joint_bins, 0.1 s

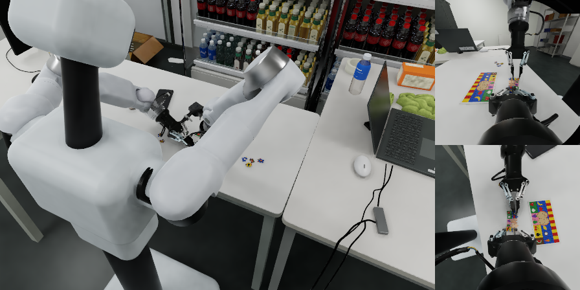R joints 47 77 -116 94 96 -27 -12, 451 4 16, 6 26 -96, 98 -22 0, 23. L joints -16 -53 95 -63 -68 -26 53, 486 57 9, -12 -86 -50, -99 14 0, 8. Camera -308 -466 978, 62 32 -71, 46 -89 0

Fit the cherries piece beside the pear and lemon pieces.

128 128 128 128 128 128 128 59 128 128 128 128 128 128 128 24
